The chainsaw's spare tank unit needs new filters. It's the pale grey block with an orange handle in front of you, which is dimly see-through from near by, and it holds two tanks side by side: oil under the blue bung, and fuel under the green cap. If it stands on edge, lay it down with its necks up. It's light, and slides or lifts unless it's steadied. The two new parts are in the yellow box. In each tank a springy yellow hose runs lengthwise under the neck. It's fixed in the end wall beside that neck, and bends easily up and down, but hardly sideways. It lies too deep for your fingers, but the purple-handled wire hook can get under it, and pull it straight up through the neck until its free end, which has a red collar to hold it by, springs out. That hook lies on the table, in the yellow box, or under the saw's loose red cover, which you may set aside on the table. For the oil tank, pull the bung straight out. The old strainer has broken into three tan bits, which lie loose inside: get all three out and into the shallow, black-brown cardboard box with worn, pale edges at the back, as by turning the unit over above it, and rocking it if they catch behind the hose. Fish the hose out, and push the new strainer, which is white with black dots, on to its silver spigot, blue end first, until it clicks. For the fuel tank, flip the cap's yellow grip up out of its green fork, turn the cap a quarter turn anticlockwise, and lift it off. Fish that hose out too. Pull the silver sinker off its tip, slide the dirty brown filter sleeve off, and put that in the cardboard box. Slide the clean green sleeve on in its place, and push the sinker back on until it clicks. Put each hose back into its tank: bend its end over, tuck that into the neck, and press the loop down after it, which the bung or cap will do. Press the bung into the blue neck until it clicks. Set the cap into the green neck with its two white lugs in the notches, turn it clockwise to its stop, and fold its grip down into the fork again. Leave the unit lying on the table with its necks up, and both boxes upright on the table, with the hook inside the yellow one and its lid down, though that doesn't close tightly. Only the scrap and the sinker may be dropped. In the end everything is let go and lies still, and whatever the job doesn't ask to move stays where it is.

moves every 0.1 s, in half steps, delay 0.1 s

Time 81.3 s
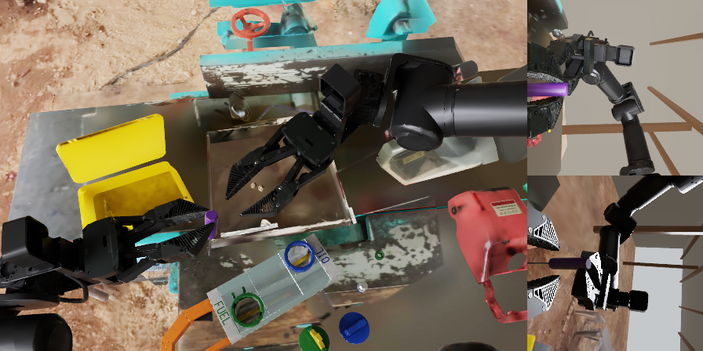C561 R488631308424515436435493576031e605588312 L483626302595483526526500404017e432640200

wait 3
R490502492503498497500
R482504486507496492500
R470502477510492491500
R465502473513490490500
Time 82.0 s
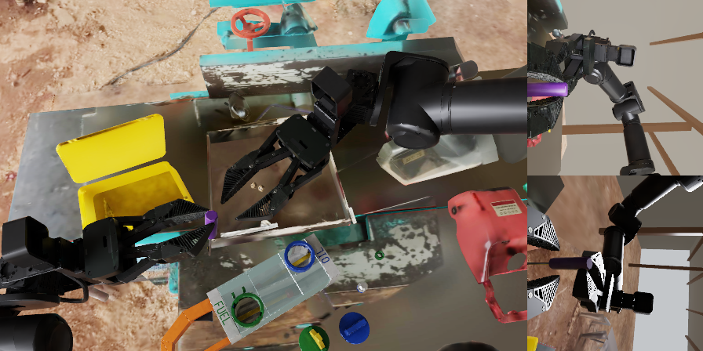C561 R485632306426520436434494575031e604588313 L483626302595482526526501404017e432640200

R468504472509492495500
R474500474
R483504483
R489506485
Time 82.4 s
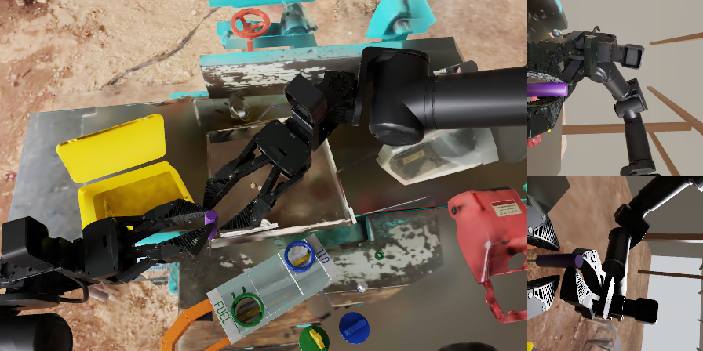C561 R480632302429525434431492572031e599586315 L483626302595482526526501404017e432640200

R495506491
R498504493
hold
hold
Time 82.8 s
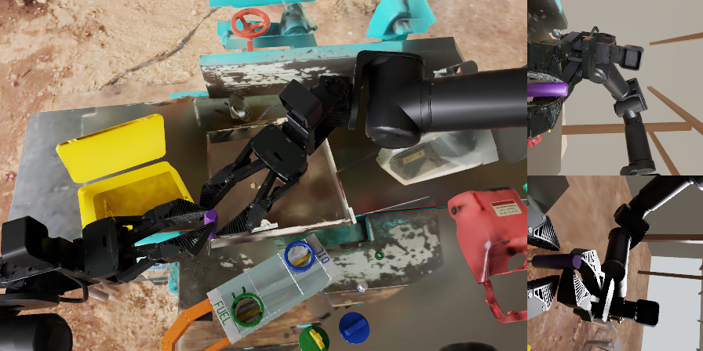C561 R478633301429525434431492572031e598586315 L483626302595482526526501404017e432640200

hold
R501502498501500498469
R501500498501500498469
R500498500500500500478
R500498500500500500483
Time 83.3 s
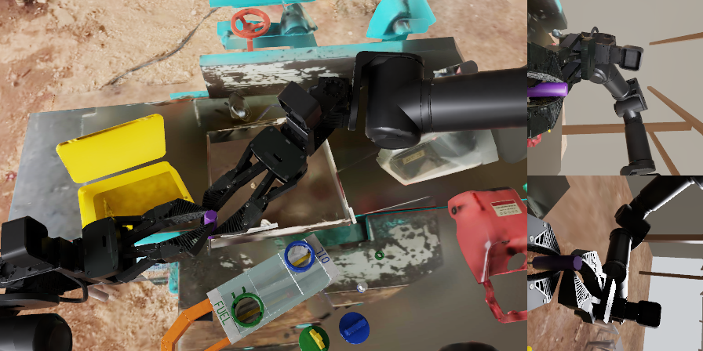C561 R478634300430526434430493571018e598586315 L482626302595482526526501404017e432640200

R500498500500500500483
R500498500500500500483
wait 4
L500500500500500500540
L500500500500500500540
R503498503 L486502497500500500540
R506498507 L472504493500500500540
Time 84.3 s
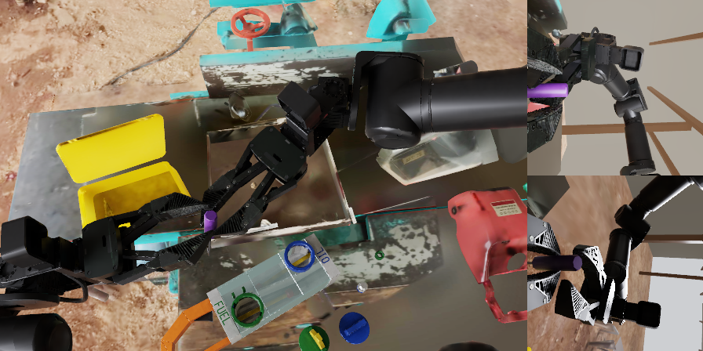C561 R478633300430526434430493571018e599586315 L482626302595482526526501404045e432639200

R512494507500504500490 L453514483499498504540
R517490507501510498490 L441524476497496507533
R518480481500524496490 L463552464489490523520
R520472461500536494490 L492576454483486536509
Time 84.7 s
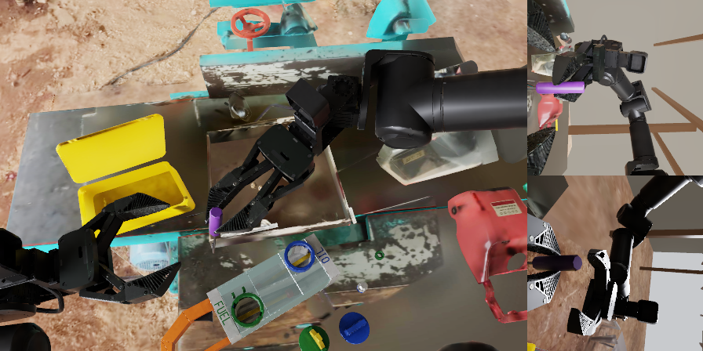C561 R480632300426527439435494576018e604584313 L474630299595488528529500404089e428637196

R526470446500538494490 L510584442481488542500
R526474446500538494490 L515586441479488541500
R524488445498538493490 L517584442479488541500
R522500444498538493490 L517584440481488542500
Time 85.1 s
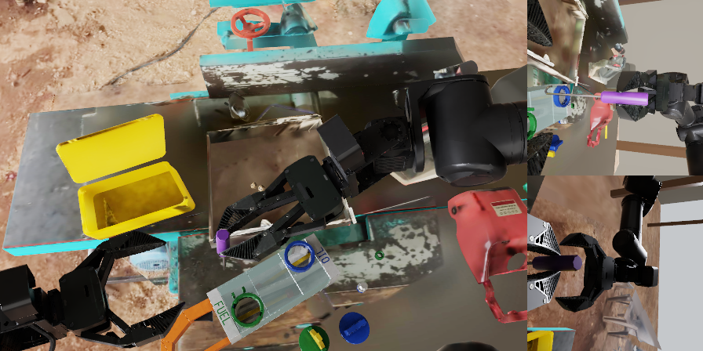C561 R484628291413531462459497591018e621580304 L474647290590520539540498408095e421630179

R523516442498538493490 L517584440481488542500
R524526441498538493490 L520582439479488541500e486458449
R521528448497532492490 L518566449482492534500e492470467
R516524455496522494490 L516546459489494523500
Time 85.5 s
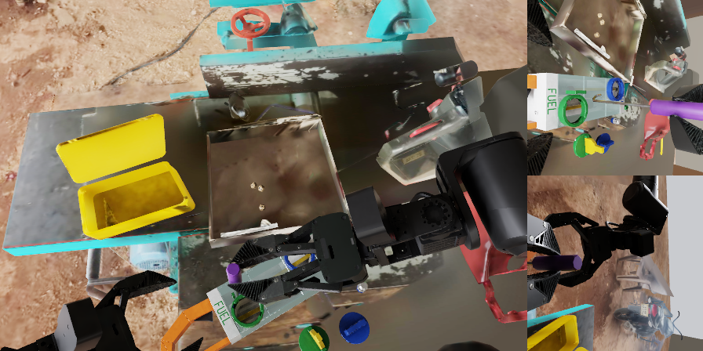C561 R488631282407536489487498599018e630581297 L476664280575551542550499413095e417621168

R508514475497510497490 L509526478495498513500
R503508486 L510510487
L502504494
hold
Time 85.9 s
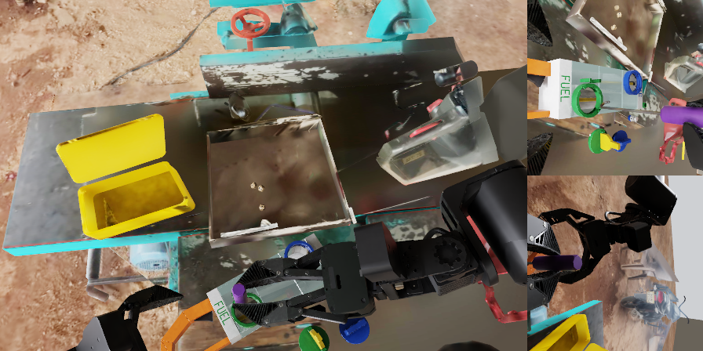C561 R489633277407537495494500600018e630582296 L478669276569558542551500414095e417619166

hold
R500504500500504500490 L517512507501502498500
R501504503500508500490 L532524517501502496500
R501504498500510500490 L550536526503504493500
R501506498502514501490 L558544534504504491500
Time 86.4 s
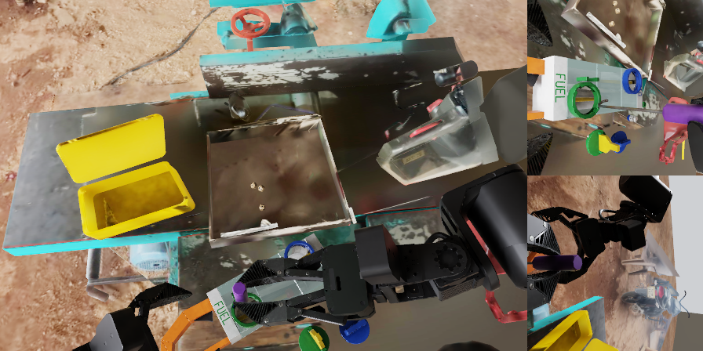C561 R489634278407538499499500600018e630583296 L482672279571557542551501414095e419623168

R500506494500514500490 L554540528503502493500
R501508492497514501490 L543530521502502494500
R500506494499514502490 L537526521502500494500
R501508492500514500490 L537526521502500494500
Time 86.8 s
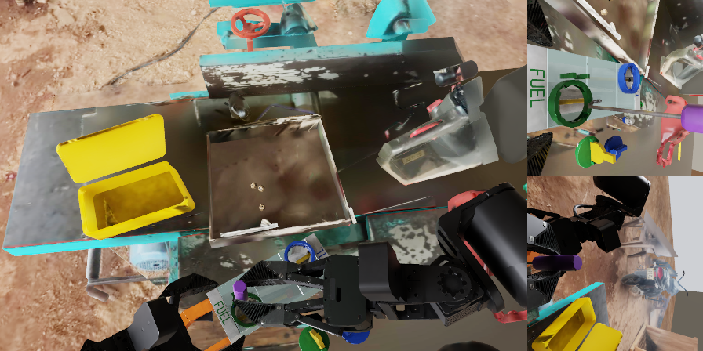C561 R489635279408537510511499599018e628585298 L491679284574553542549500413095e425632174

R501506492498510499490 L530522516
R499504491497506501490 L523516511501500496500
R500502496 L510508506
R500502496 L504504501
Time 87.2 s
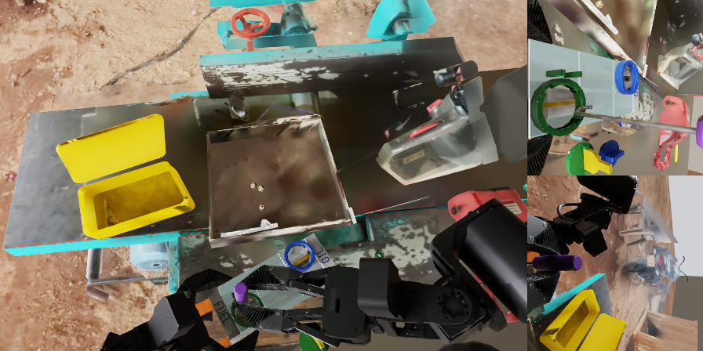C561 R489636279409537517518499598018e625586301 L496683287575550543549500413095e428636176

hold
hold
hold
L501502498500500500460
L500502500500500500460
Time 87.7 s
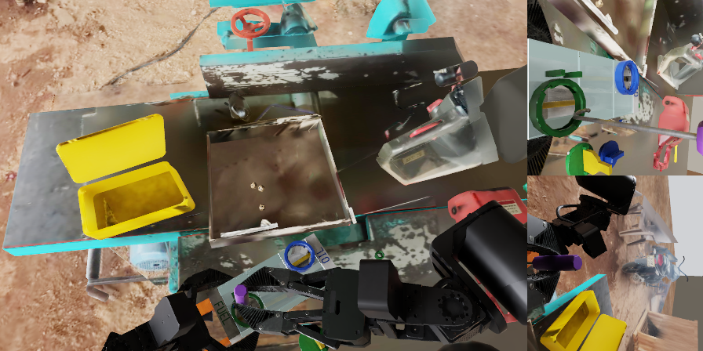C561 R489636278408537517518499598018e625587301 L497683287575550543549500413093e429637176

L500502500500500500460
L501502498498500499460
L501502498498500499460
L501502498500500500460
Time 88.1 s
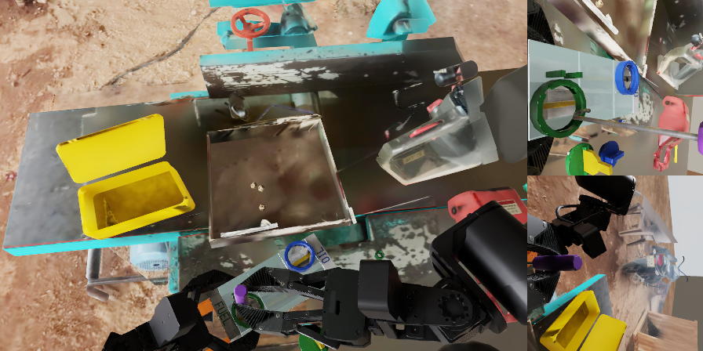C561 R489636278408537517518499598018e625587301 L497683287575550543549500413086e429637176

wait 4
R502506501500506500490
R504512500500510500490
R503532493
R503544493
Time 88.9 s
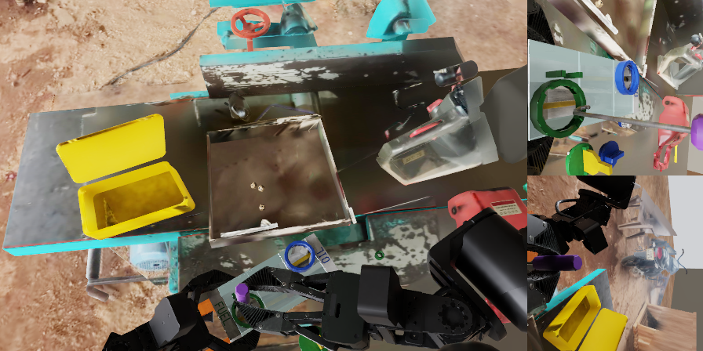C561 R490637279409536521522499598018e623588302 L497683287575550543549500413086e429637176

R507552494498498499490
R506548490
R507544492
R505540493
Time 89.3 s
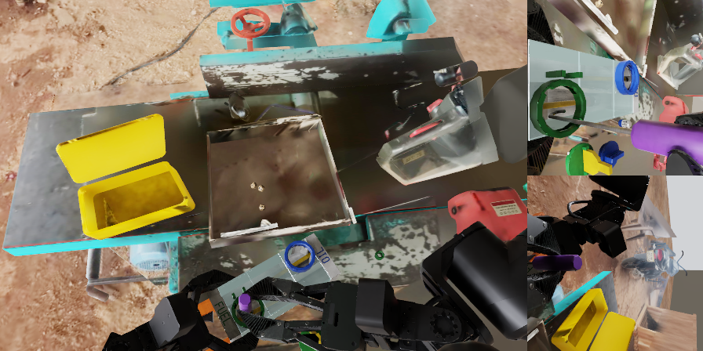C561 R490645278409535520521499598018e622592302 L497683287575550543549500413086e429637176

R503538497 L500504500
R501540498
R500532500
R503526499
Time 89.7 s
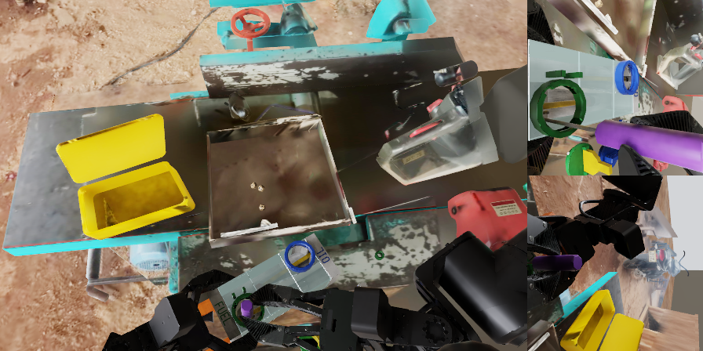C561 R491653277409536520521500598018e620596303 L497683287575550543549500413086e429637176

R502514501
R500506500
R500504500
R500504500
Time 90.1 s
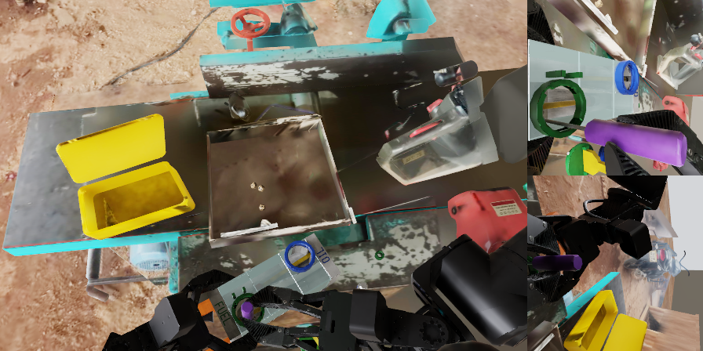C561 R491655277409535520521500598018e619596303 L497683287575550543549500413086e429637176

R500504500
R502504501
R502504501
R502504501
R502504501
R502504501
R502502501501494498490
R502500501501490498490
R501498503499468497490
R501496503500448500490
R504496517503436499490
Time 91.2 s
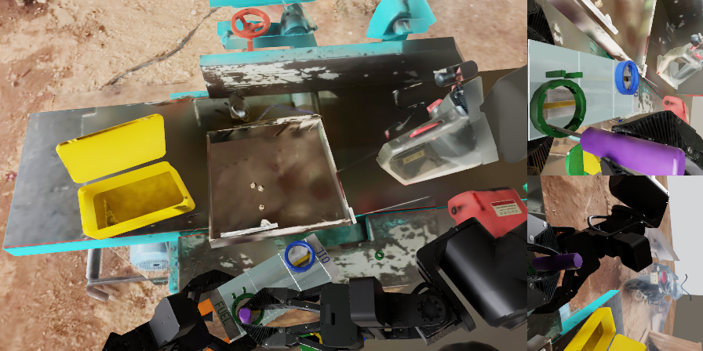C561 R490655275407536501502501600018e622593302 L497683287575550543549500413086e429637176

R503496519504428500490
R500496522504424501490
R495494524504426501490
R491496522506426502490
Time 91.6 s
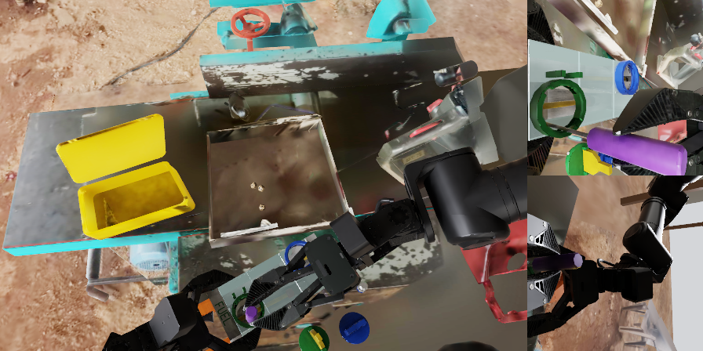C561 R493655274420536452449502586018e618587305 L497683287575550543549500413086e429637176

R492496516506422502490
R489484513504454501490
R484470507503484503490
R496464500
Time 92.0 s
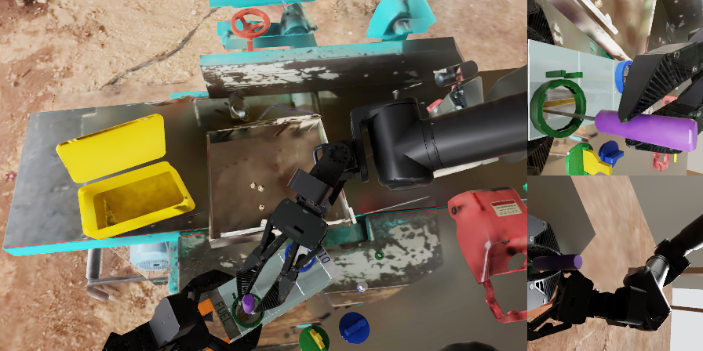C561 R492653277446537424419501558018e600587314 L497683287575550543549500413086e429637176

R496462500
R497464503500496500490
R497466503502494501490
R495470502501494503490
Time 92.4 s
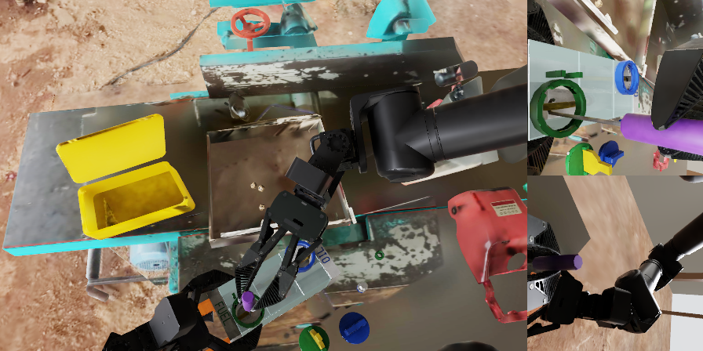C561 R492647277449537423417501556018e600585315 L497683287575550543549500413086e429637176

R496468500501492503490
R496468500501492503490
R493466502501494503490
R495466502501494503490 L498504499
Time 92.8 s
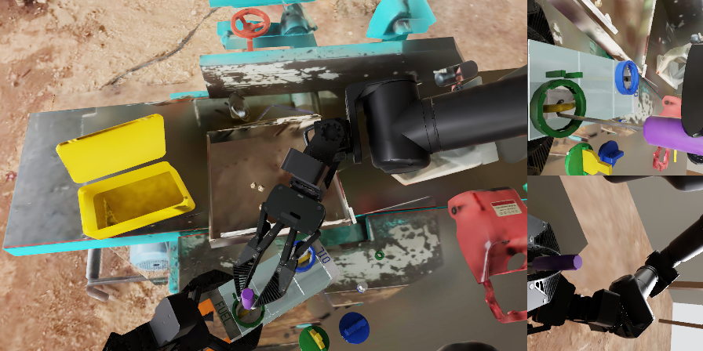C561 R493643276453537420414501551018e599583315 L497683287576549543549500413086e429637176

R495464502500494504490 L498504499
R493462502500494504490 L498504499
R493462502500494504490 L498504499
R493460502500492504490 L496504499
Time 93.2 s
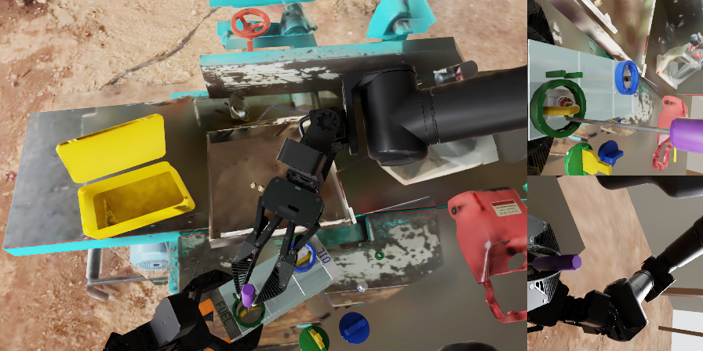C561 R493639277456537418412502548018e598581316 L497683287576549543549500413086e429637176

R493458502500492504490 L496504499
R491460501500492504490 L496504499
R491456501500494504490 L496504499
R493464502500494504490 L496504499
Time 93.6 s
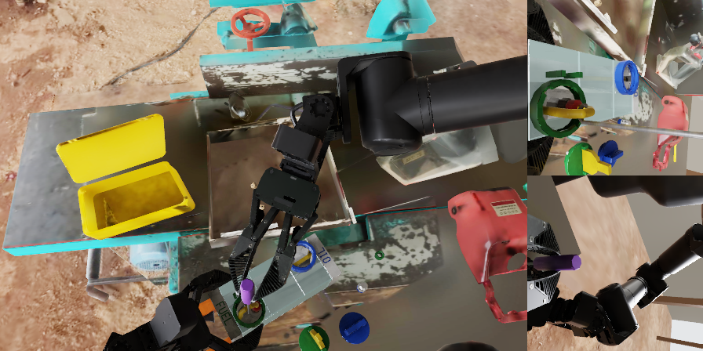C561 R493634277461537416410501543018e597579316 L497683287576549543549500413086e429637176

R495470502501496503490 L496504499
R494480500 L496504499
R494486500 L496504499
R496492499 L496504499
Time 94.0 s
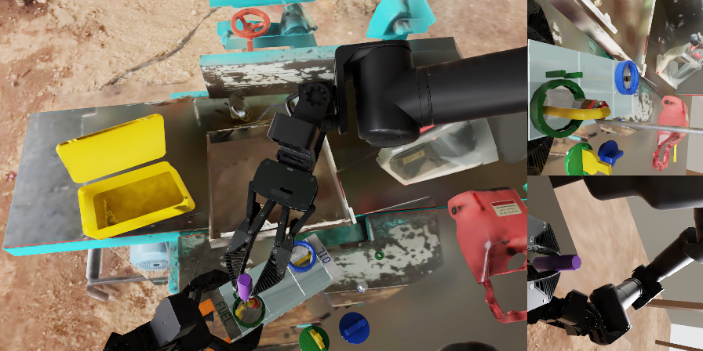C561 R492630277462537415409501541018e596577316 L497683287576549543549500413086e429637176

R498494499 L496504499
R498496499 L496504499
R498496499 L496504499
R498496499 L496504499
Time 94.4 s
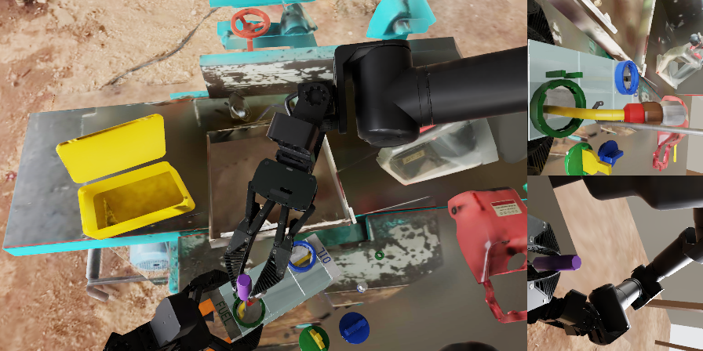C561 R492630277462537415409501541018e596577316 L497683287576549543549500413086e429637176

R498496499 L496504499
R498496499 L496504499
R498496499 L496504499
L496504499
L496504499
L496504499
L496504499
L496504499
L496504499
R515506506503498499490 L496504499
R527512513503496497490 L496504499
R542526523507496494490 L496504499
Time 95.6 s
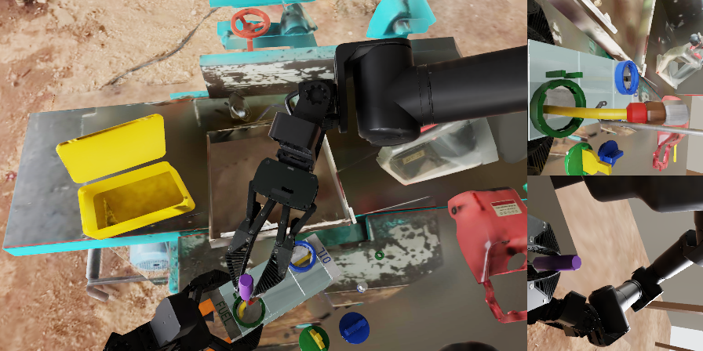C561 R493630277464538415408500539018e596577316 L497683287576549543549500413086e429637176

R552538531507496492490 L496504499
R544544526505500493490 L496504499
R529550518 L496504499
R519548506 L496504499
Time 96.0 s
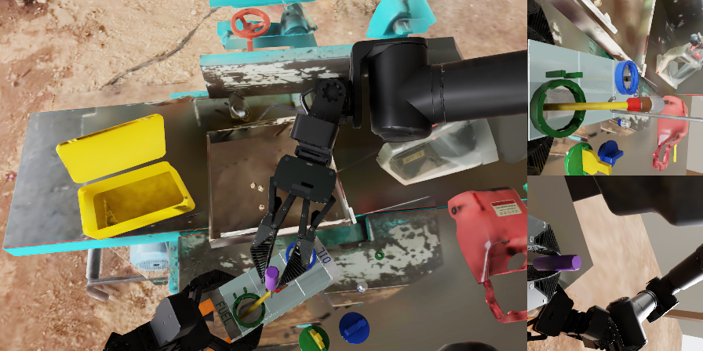C561 R501635281467543416407501537018e599578315 L497683287576549543549500413086e429637176

R513544501 L496504499
R516528487 L496504499
R523514475 L496504499
R528476479 L496504499
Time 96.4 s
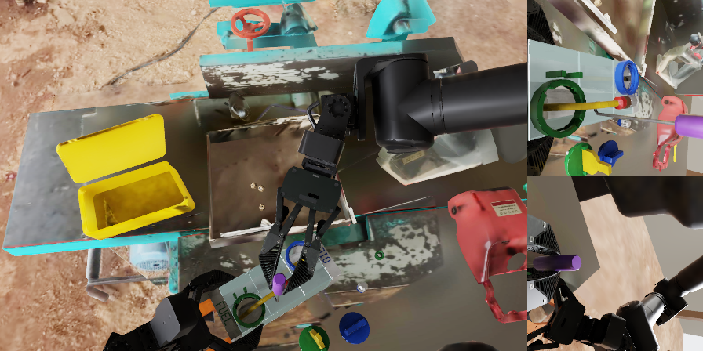C561 R504642280467543416407501537018e601580314 L497683287576549543549500413086e429637176

R529444492 L496504499
R520438514502520501490 L496504499
R512446529502540501490 L496504499
R512458535499552502490 L496504499
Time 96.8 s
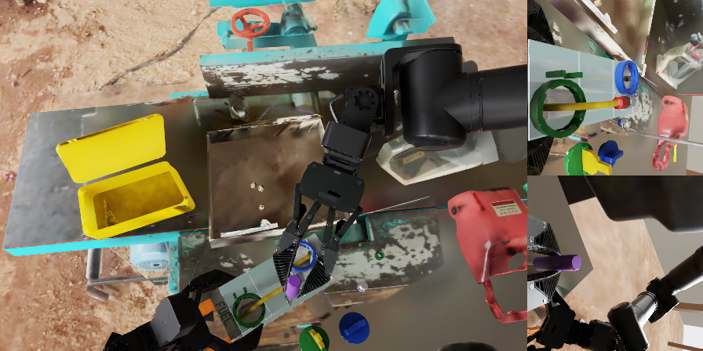C561 R508633279460543419411502546018e612577309 L497683287576549543549500413086e429637176

R512464535499554502490 L496504499
R514468536500556500490 L496504499
R511466537500556500490 L496504499
R510462534501554503490 L496504499
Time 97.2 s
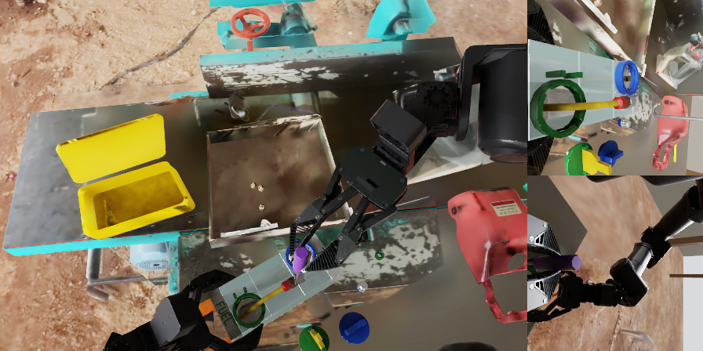C561 R509627286432543441436503576018e631577295 L497683287576549543549500413086e429637176

R510464534501554503490 L496504499
R510474534499554502490 L496504499
R512484535502554501490 L496504499
R512532535502552501490 L496504499
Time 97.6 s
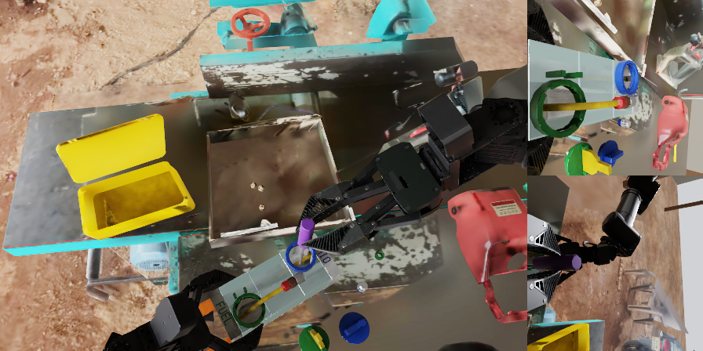C561 R511621294414543472470502595018e644583277 L497683287576549543549500413086e429637176

R511572532499552502490 L496504499
R511586515494540500490 L496504499
R510574502494524498490 L496504499
R507544498496510499490 L496504499
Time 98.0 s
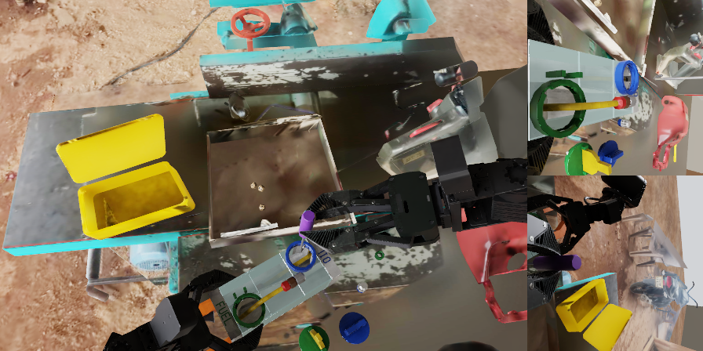C561 R512632301409542502502500600018e648586266 L497683287576549543549500413086e429637176

R505520493 L496504499
R503508499 L496504499
R504506501 L496504499
R504506501 L496504499
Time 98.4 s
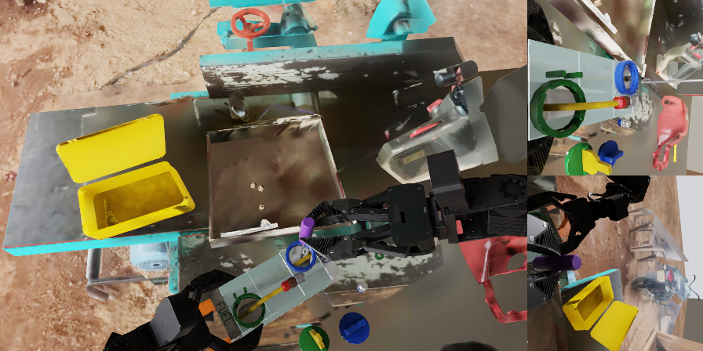C561 R512635300409542504505501600018e648587265 L497683287576549543549500413086e429637176

R503506503 L496504499
R503506503 L496504499
R504506501 L496504499
R502504501 L496504499
R502504501 L496504499
R504504501 L496504499
R504506501 L496504499
R504504501 L496504499
R504504501 L496504499
R504506501 L496504499
R502506501 L496504499
R502506501 L496504499
R502506501 L496504499
R504506501 L496504499
R504504501 L496504499
R503504499 L496504499
L496504499
L496504499
R503508503500510500490 L496504499
R504514506499518502490 L496504499
R503530497499514502490 L496504499
R504544495499506502490 L496504499
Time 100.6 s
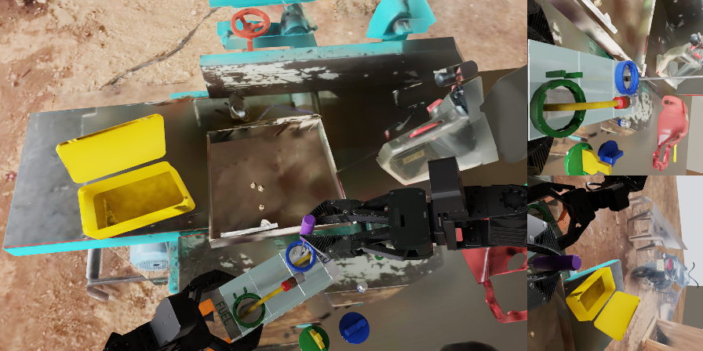C561 R513637302410541511513500599018e649587264 L497683287576549543549500413086e429637176

R506550490497498501490 L496504499
R508552490498496499490 L496504499
R506546491 L496504499
R506544491 L496504499
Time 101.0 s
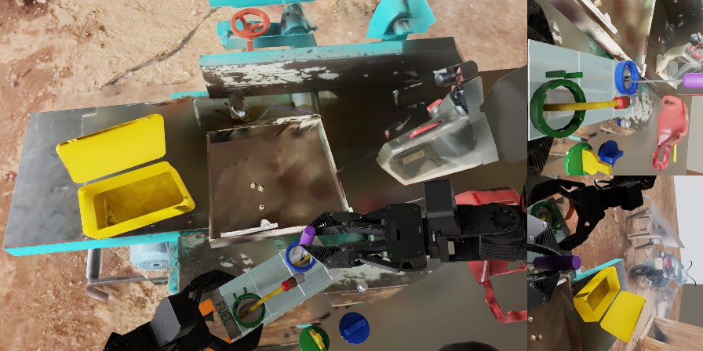C561 R513646301409540511512500599018e648587266 L497683287576549543549500413086e429637176

R504542495 L496504499
R503542497 L496504499
R501534496 L496504499
R501528496 L496504499
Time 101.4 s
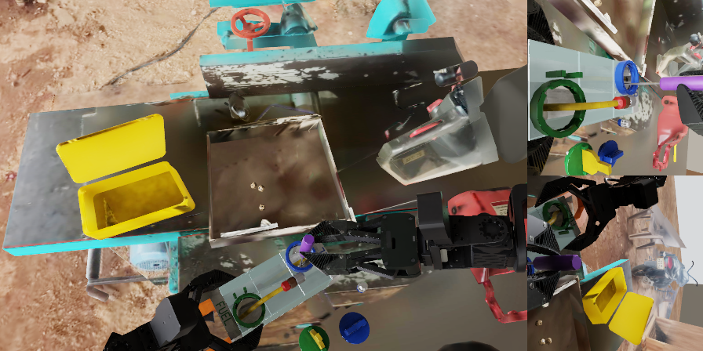C561 R514653300409540511512500599018e647587270 L497683287576549543549500413086e429637176

R501518498 L496504499
R503510499 L496504499
R503504499 L496504499
R503504499 L496504499
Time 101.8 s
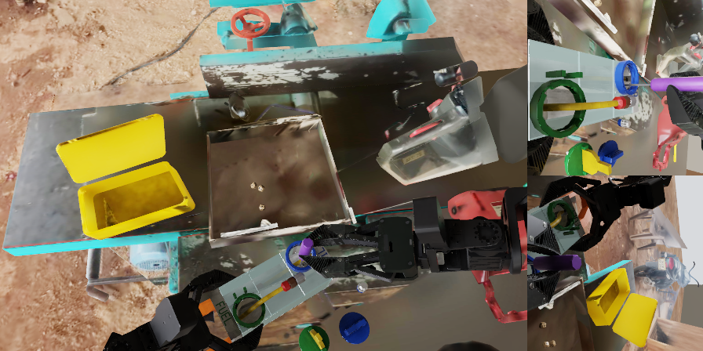C561 R513655300409540511512501599018e646587273 L497683287576549543549500413086e429637176

R503504499 L496504499
R502504501 L496504499
R502504501 L496504499
R502504501 L496504499
R502504501 L496504499
R502504501 L496504499
R502504501 L496504499
R502504501 L496504499
R503504499 L496504499
L496504499
L496504499
L496504499
L496504499
L496504499
R502500501499494497490 L496504499
R502498501499488497490 L496504499
R502494507502464501490 L496504499
R499494508502442501490 L496504499
R497494512504428500490 L496504499
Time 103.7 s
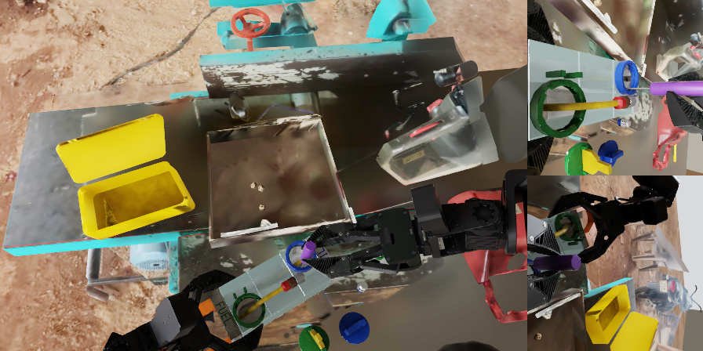C561 R514655298409541492493503600018e643585278 L497683287576549543549500413086e429637176

R497494514504424500490 L498504499
R493496517504422501490 L496504499
R492498514504420501490 L496504499
R493502508504420500490 L496504499
